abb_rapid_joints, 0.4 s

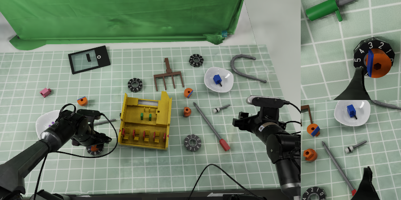R joints -6 55 -41 -1 41 1, 261 -324 202, 63 -7 -77, -8 -100 3, 53. L joints -22 83 -43 -1 53 -14, 210 207 64, 1 -2 -100, -13 -99 1, 59. Camera -1 -1 860, 44 0 -90, 0 -100 0
T_ROB_R: MoveAbsJ [-6.5,54.8,-40.8,-0.5,40.9,1.0], vmax, fine, tool0;
T_ROB_R: g_MoveTo 52.9;
T_ROB_L: MoveAbsJ [-22.3,82.7,-42.9,-1.0,53.4,-13.7], vmax, fine, tool0;
T_ROB_L: g_MoveTo 59.1;

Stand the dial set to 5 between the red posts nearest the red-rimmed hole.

T_ROB_R: g_MoveTo 52.7;
T_ROB_L: MoveAbsJ [-23.0,86.8,-47.3,0.3,58.3,-1.0], vmax, fine, tool0;
T_ROB_L: g_MoveTo 82.0;
